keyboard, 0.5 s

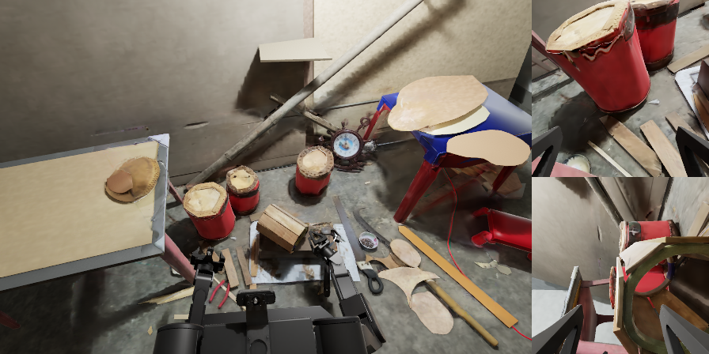R 186 1172 610, -59 0 81, 3 100 2, 65. L -292 1140 521, -5 39 92, 95 29 -7, 99. Camera 1430, -2 76 65, 100 3 0

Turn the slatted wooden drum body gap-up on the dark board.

R> a30 f6 w18 e3 x8
